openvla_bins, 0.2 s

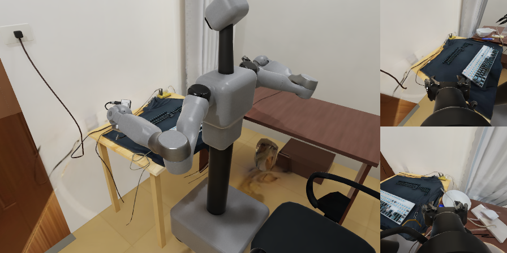R 234 -304 1741, -75 38 54, 33 -50 80, 88. L -303 12 1283, -6 18 98, 100 7 5, 88. Camera 831, 0 -85 -53

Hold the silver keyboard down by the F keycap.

128 128 128 128 128 128 255 174 125 171 117 172 155 255
